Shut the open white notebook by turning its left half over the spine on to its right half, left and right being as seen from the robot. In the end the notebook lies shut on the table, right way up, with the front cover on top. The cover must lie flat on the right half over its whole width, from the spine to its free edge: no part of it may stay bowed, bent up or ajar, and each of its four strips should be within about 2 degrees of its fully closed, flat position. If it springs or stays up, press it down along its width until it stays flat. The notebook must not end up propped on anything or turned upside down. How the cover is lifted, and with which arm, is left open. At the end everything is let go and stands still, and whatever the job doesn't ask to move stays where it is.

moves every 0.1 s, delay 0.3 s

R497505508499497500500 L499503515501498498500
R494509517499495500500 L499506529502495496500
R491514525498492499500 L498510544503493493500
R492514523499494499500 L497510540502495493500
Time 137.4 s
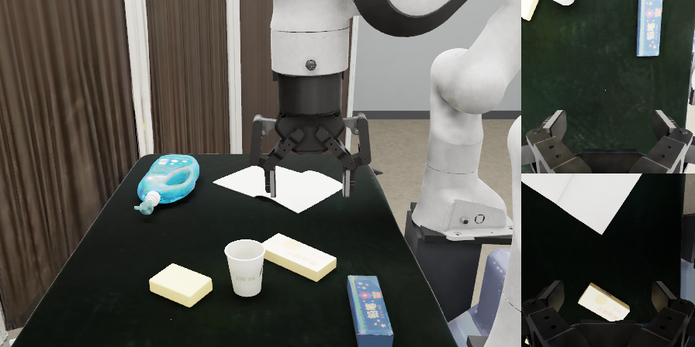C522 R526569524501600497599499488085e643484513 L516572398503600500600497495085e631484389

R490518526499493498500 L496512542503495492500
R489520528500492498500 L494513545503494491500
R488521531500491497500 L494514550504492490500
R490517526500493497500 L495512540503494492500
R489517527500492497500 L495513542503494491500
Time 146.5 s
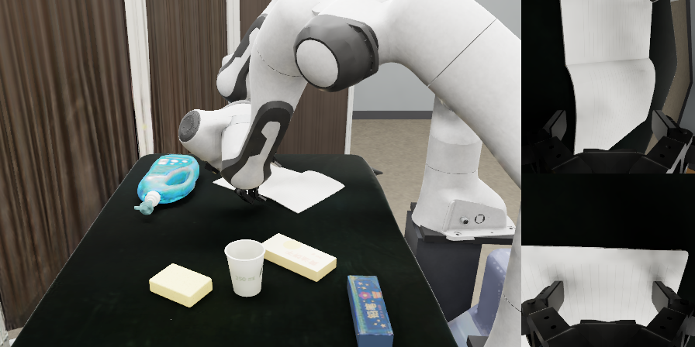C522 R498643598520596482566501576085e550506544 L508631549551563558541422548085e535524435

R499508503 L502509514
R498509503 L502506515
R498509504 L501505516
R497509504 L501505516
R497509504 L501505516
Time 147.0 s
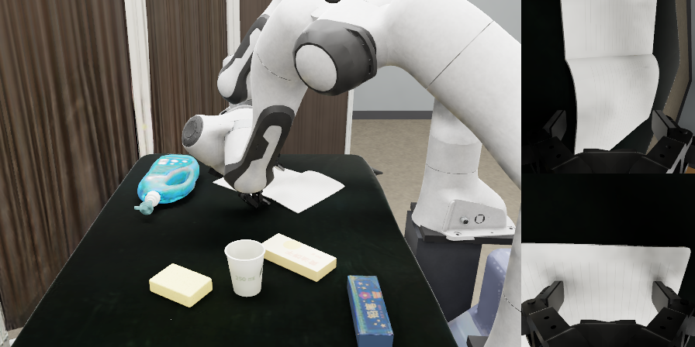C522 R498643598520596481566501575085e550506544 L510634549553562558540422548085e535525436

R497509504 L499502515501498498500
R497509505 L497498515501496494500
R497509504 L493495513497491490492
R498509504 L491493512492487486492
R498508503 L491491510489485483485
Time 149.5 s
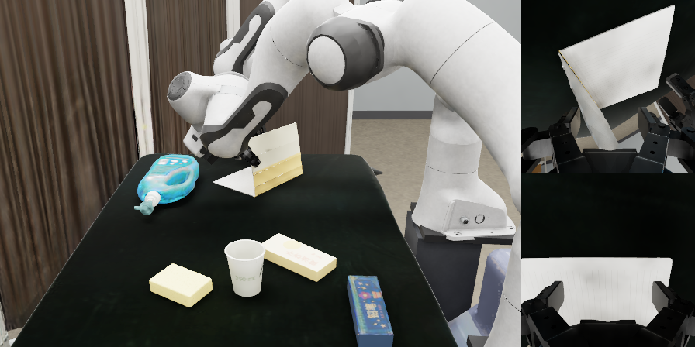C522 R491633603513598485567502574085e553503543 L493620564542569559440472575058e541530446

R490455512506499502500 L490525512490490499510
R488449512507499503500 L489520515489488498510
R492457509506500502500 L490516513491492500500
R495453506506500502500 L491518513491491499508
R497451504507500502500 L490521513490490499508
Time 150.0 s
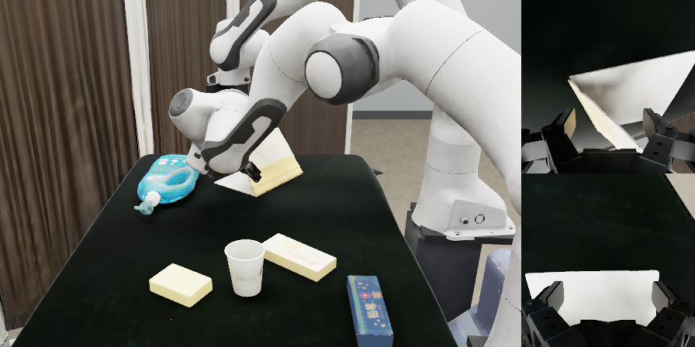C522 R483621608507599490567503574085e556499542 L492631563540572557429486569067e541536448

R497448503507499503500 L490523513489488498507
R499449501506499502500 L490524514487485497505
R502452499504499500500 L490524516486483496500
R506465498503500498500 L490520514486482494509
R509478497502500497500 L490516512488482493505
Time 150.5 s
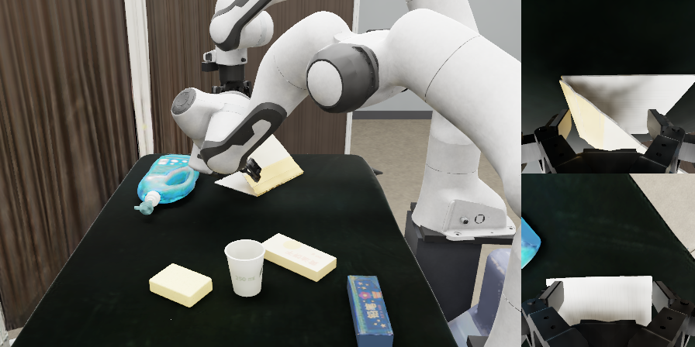C522 R478606611500600496567503574085e561495540 L490634566537575555418498557075e543541451

R509487498502500496500 L488511502491489496505
R510491498501500496500 L487508493494495499500
R510492498501500496500 L483495484497502502500
R510492498501499496500 L482482478498505504500
R507491498501499497500 L485480480499506504500
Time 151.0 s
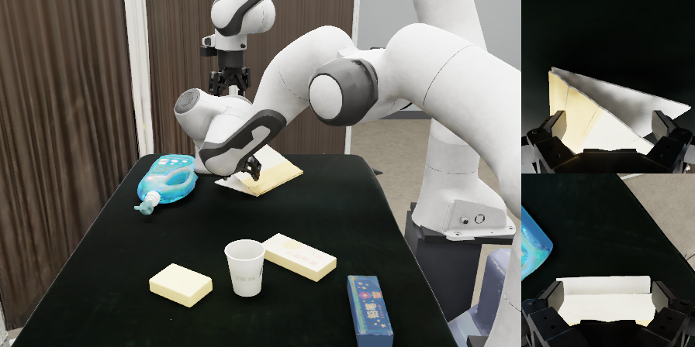C522 R477598611497600498567503574085e564492538 L487637569533578554408513537084e544547453

R504492498 L491470480499510506500
R502494498 L497464479499512507500
R502497499 L502463479498513508500
L504471480497511507500
R501502500 L505476481497511507500
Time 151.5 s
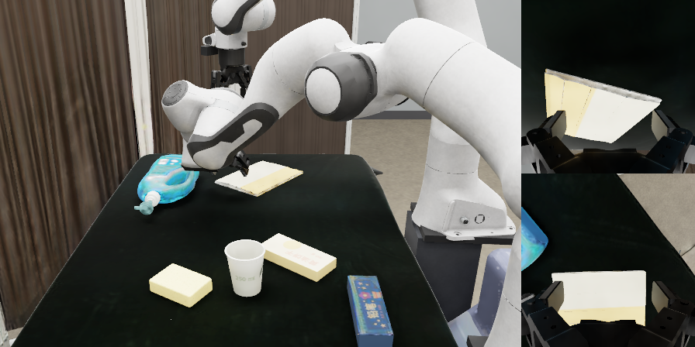C522 R479596611500600499567500575085e565491538 L480630565531578555408510538084e542544451

R501503500 L506481482497510506500
R500502500 L506486483497510506500
L505488484497509505500
L505491485497508504500
L504493485497507504500
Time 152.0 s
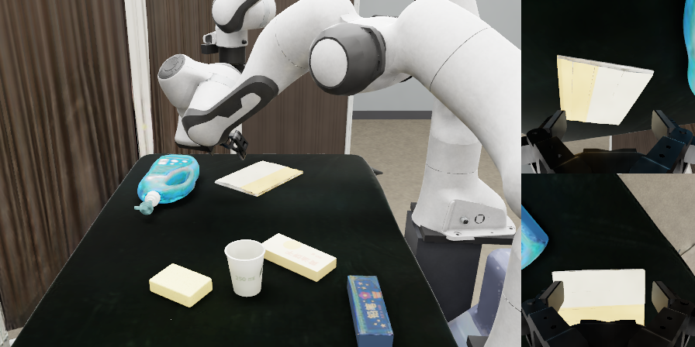C522 R480595611500600499567500575085e565491537 L479617563530579553411503546084e543534449

L503494486496507504500
L503495486496507504500
L503495487497507504500
L503495488497506504500
L503498488497506503500
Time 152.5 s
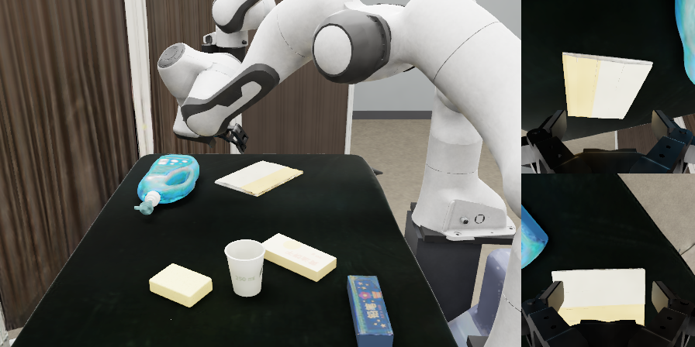C522 R480595611500600499567500575085e565491537 L480612561530580553414500550084e544529448

L503501488496505503500
L503503489496505502500
L503504489496504502500
L503504490496504502500
L502504490496504502500
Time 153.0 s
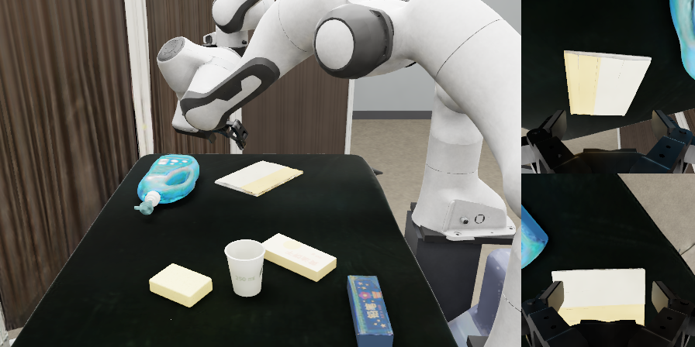C522 R480595611500600499567500575085e565491537 L480609560530580552415498552084e544528447

L502502492497503502500
L502501495499502501500
L501500497
hold
hold
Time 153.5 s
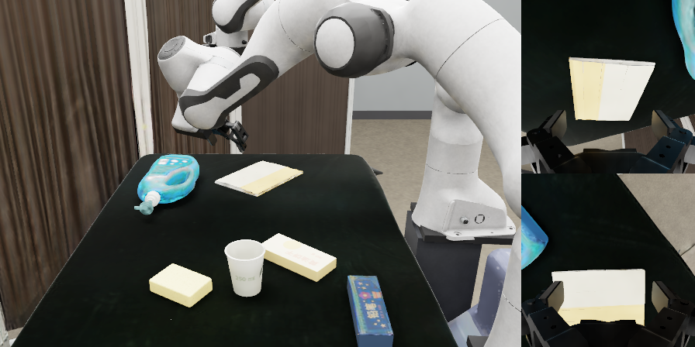C522 R480595611500600499567500575085e565491537 L480610558530582549416499554084e544527447

hold
hold
hold
hold
hold
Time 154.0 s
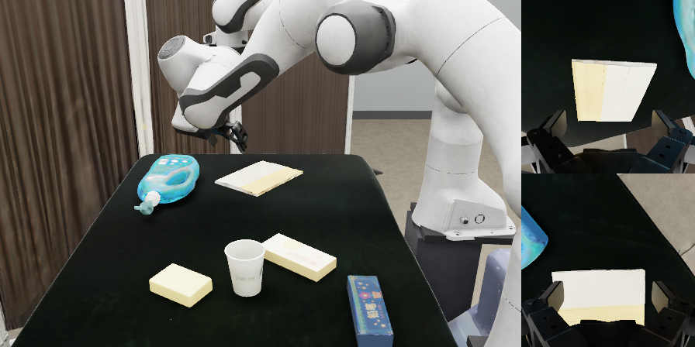C522 R479595611500600499567500575085e565491537 L481610557531582549417499555084e544526447

hold
hold
hold
hold
hold
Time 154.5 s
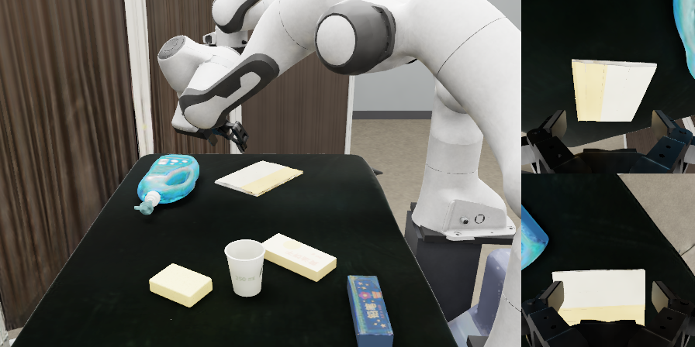C522 R479595611500600499566500575085e565491537 L481610557531582549417499555084e544526447

hold
hold
hold
hold
hold
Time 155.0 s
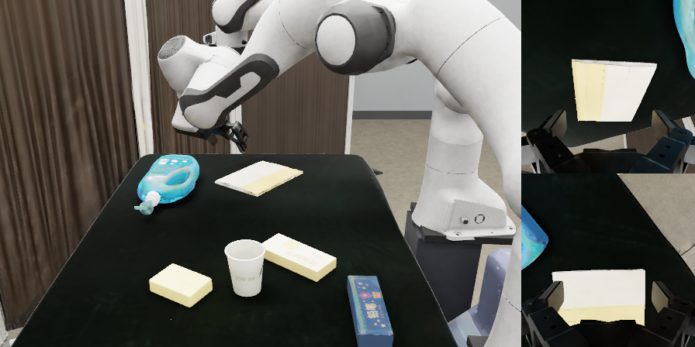C522 R479595611500600499566500575085e565491537 L481610557531582549417499555084e544526447

done
